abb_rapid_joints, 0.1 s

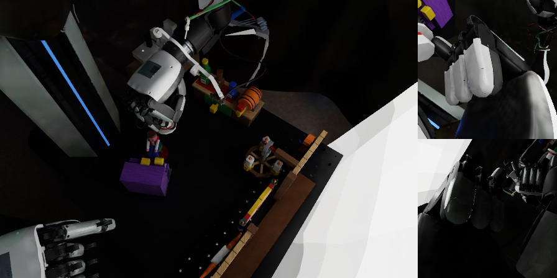R joints -36 -41 87 -42 73 9, 439 -251 236, -25 85 -47, -73 -48 -48, 52, tips 37 110 72, 39 34 78, 24 75 5, 40 72 -8, 55 71 -20. L joints 8 -64 59 105 -44 -8, 365 -12 156, -9 -16 -98, -15 -97 18, 25, tips 18 -96 80, 18 -44 82, 14 -73 18, 31 -74 7, 48 -74 -3. Camera 628 -214 665, -28 38 -88, 80 59 0
T_ROB_R: MoveAbsJ [-35.6,-41.0,87.1,-41.5,72.7,8.8], vmax, fine, tool0;
T_ROB_R: g_MoveTo 51.5;
T_ROB_R: Set_thumb [37.2,109.9,71.6];
T_ROB_R: Set_index [39.2,34.2,77.7];
T_ROB_R: Set_middle [24.1,74.7,5.4];
T_ROB_R: Set_ring [39.9,72.1,-7.8];
T_ROB_R: Set_little [55.2,70.5,-19.6];
T_ROB_L: MoveAbsJ [8.2,-64.2,59.2,104.8,-44.5,-8.0], vmax, fine, tool0;
T_ROB_L: g_MoveTo 24.9;
T_ROB_L: Set_thumb [18.0,-96.3,80.1];
T_ROB_L: Set_index [17.5,-44.2,82.4];
T_ROB_L: Set_middle [14.3,-73.2,17.8];
T_ROB_L: Set_ring [30.9,-73.5,7.4];
T_ROB_L: Set_little [47.8,-73.6,-2.8];

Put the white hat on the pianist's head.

T_ROB_R: MoveAbsJ [-39.3,-40.1,88.8,-43.5,73.5,9.9], vmax, fine, tool0;
T_ROB_R: g_MoveTo 58.5;
T_ROB_R: Set_thumb [37.3,109.5,71.6];
T_ROB_R: Set_index [39.2,34.3,77.7];
T_ROB_L: MoveAbsJ [7.3,-66.4,58.3,111.1,-44.4,-15.1], vmax, fine, tool0;
T_ROB_L: g_MoveTo 0.0;
T_ROB_L: Set_thumb [18.0,-96.4,80.2];
T_ROB_L: Set_middle [14.2,-73.2,17.7];
